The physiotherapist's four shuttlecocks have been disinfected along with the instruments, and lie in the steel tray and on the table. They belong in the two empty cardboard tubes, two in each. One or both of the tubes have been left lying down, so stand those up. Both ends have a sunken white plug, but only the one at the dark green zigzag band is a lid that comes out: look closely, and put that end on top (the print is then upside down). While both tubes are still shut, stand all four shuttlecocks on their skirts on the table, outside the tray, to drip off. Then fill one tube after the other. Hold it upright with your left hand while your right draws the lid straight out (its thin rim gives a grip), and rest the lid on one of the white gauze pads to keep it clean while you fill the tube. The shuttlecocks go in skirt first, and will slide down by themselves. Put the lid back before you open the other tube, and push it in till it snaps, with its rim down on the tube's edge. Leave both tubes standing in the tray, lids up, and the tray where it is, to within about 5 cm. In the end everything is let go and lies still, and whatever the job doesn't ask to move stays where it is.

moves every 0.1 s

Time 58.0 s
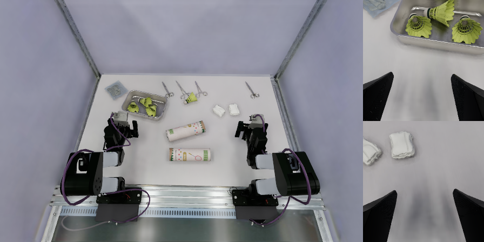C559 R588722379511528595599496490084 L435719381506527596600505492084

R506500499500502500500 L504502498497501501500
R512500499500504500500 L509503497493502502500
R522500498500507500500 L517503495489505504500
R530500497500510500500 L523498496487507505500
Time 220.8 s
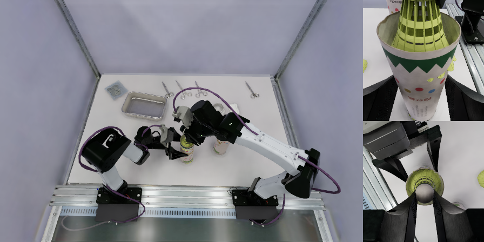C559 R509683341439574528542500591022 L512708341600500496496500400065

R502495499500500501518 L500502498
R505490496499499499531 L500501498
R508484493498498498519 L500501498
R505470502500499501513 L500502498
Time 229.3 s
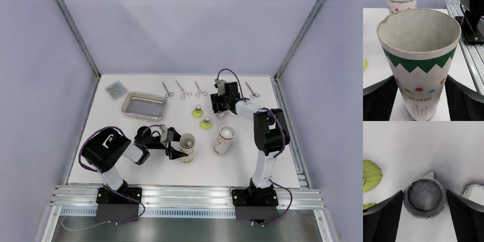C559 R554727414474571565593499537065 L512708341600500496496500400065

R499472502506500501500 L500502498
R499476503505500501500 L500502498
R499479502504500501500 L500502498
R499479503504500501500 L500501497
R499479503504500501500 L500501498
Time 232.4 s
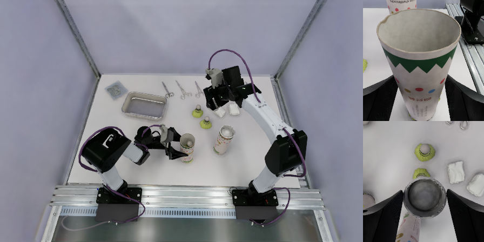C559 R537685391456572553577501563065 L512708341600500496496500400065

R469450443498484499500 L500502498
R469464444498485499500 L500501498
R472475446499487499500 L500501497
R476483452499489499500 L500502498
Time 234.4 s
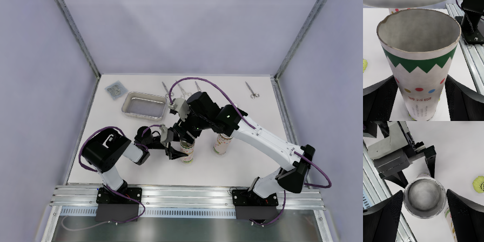C559 R505676345437573528542501591065 L512708341600500496496500400065

R502510495 L500502497
R502510495500501500500 L500502498
R502508495 L500501498
R501506496 L500502498
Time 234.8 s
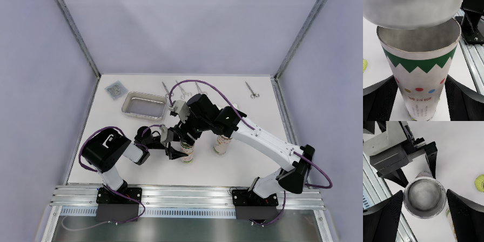C559 R505679344438574528542501591065 L512708341600500496496500400065

R501504496 L500502497
R501502496 L500501497
R501502496 L500501498
R501502496 L500502498
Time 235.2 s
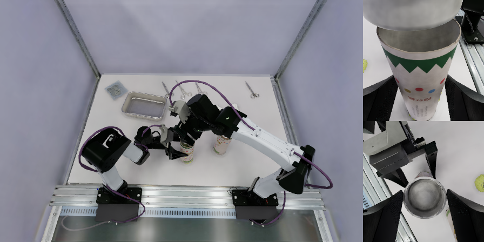C559 R506679344438573528542501591065 L512708341600500496496500400065

R501502496 L500502497
R500502497 L500501497
L500501498
L500502498
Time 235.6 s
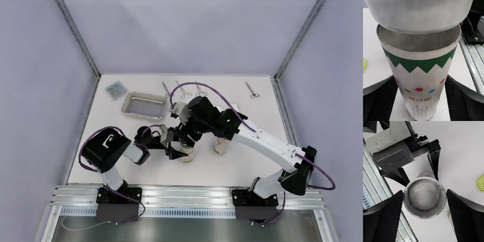C559 R506679343437573528542501591065 L512708341600500496496500400065

L500501497
L500501497
L500501498
L500502498
R501504500 L500502498
R501507500 L500501497
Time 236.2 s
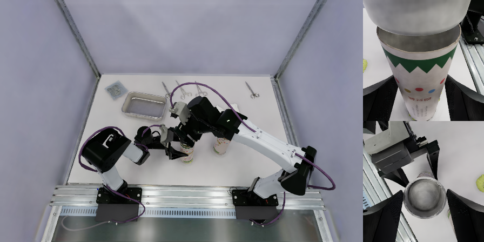C559 R506680343438573529543501590065 L512708341600500496496500400065

R501509500500500500504 L500501497
R500508501 L500502497
R499507502501500501490 L500502498
R498506502 L500502497
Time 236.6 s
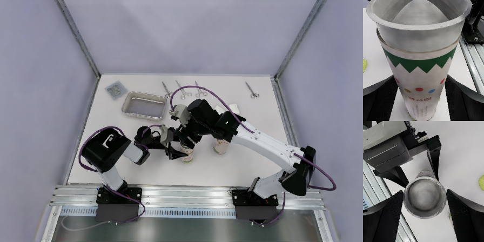C559 R506684343438573528543501590064 L512708341600500496496500400065

R498507502 L500502497
R498507502 L500501498
R498507502 L500501498
R498507502 L500501497
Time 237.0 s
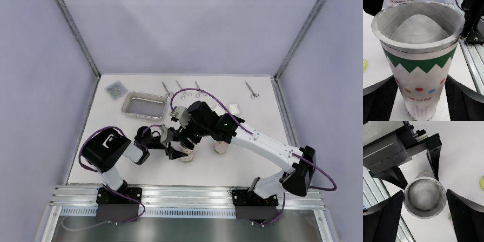C559 R506686343438573529543501590064 L512708341600500496496499400065

R498507502 L500501497
R499509501 L500501498
R500512501 L500501497
R500514500 L500502498
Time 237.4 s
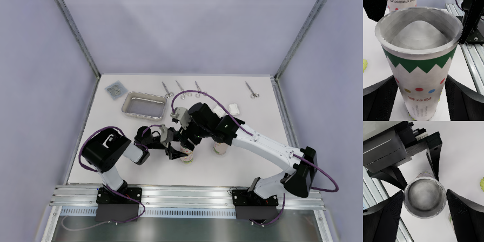C559 R506687343437572530543501590064 L512708341600500496496499400065

R500512500 L500501498
R500512500 L500501497
R500512500498499497490 L501501497
R500512500498499496490 L501501497
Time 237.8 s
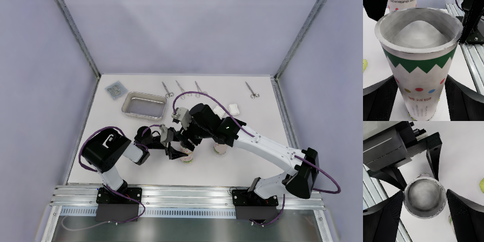C559 R506687343436570530543500590064 L512708341600500496496499400065

R500512500498499496490 L500502497
R500512500498500496490 L500501497
R500512500498500496490 L500502497
R500511500498500496490 L501501497
R500511500498499497490 L501501497
R500511500498499497517 L501501497
R500511500498499497517 L501501497
R501510500498500497514 L501501497
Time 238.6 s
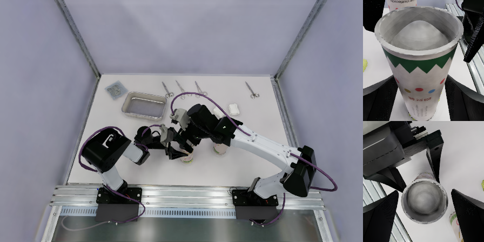C559 R505690343437572529543501590079 L512708341600500496496499400065

R502500499 L501501497
R502489499 L501501497
R502488499502500502500 L501501497
R502488499 L501501497
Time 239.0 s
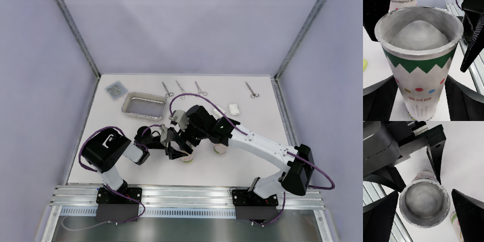C559 R506693343440575528543501590080 L512708341600500496496499400065

R501489499 L501501497
R500491500 L501502497
R499494501 L501502497
R498496501 L501501497
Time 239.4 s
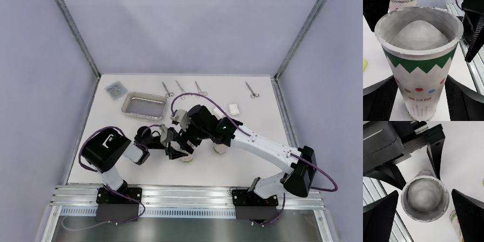C559 R507691343439574528543501590080 L512708341600500496496499400065

R498497501 L501501497
R498496501 L501501497
R498497501 L501501497
R499499501 L501501497
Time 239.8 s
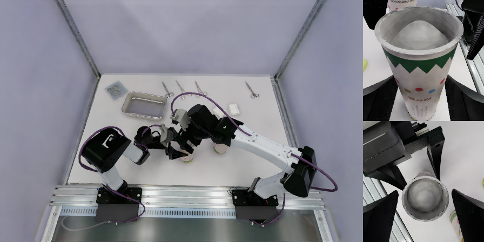C559 R506690343438573529543501590080 L512708341600500496496499400065

R499500501 L501502497
L501501497
L501501497
L501501497
L501501497
L501501497
L501501497
L501502497
L501502497
R501496500 L501501497
R502491499499500499500 L501501497
R503481498498499499500 L501501497
R505476497498499498500 L501501497
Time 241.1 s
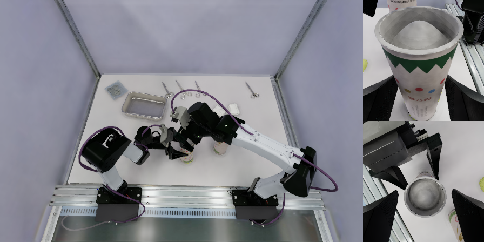C559 R506685343437572529543500590080 L512708341600500496496499400065

R515479496498497497500 L501501497
R526485494497496497500 L501501497
R539492492496494496500 L500497497499501501490
R549491491496494497500 L500493497498501502490
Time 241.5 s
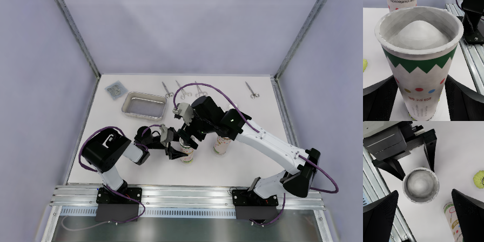C559 R511680343439574527540500591080 L512708341600500496496499400065

R542487490497494500500 L500491497
R541487488499493502500 L499483497498502502490
R541490488499492502500 L498475498498502501490
R537494490498492502500 L499472499498503500490
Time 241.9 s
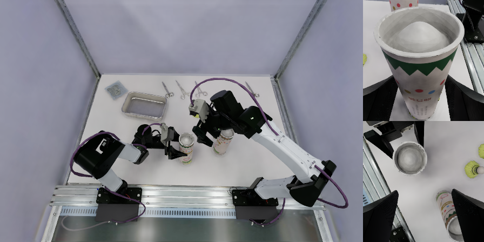C559 R522674343437573527538498592080 L511708341600504498498496400065

R540499491498494501500 L494468504501502498490
R541504491498494501500 L490464510504502496490
R540507491497495501500 L487461512507502494490
R542511491497495501500 L483458520509501493490
